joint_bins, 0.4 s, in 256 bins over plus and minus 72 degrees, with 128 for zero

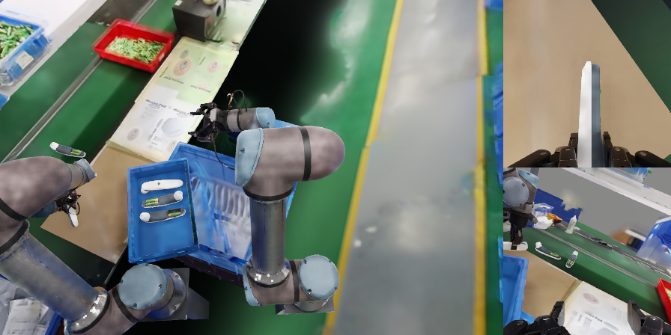R joints 92 -62 117 -184 -28 109, 565 144 291, 27 89 -38, 92 -12 37, 70. L joints 127 -60 115 -145 -90 10, 347 668 50, -1 0 -100, -47 88 0, 28. Camera -127 -50 1181, 49 -2 -87, -5 -100 0

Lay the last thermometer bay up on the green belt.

128 128 128 129 128 55 205 113 118 120 152 120 90 1
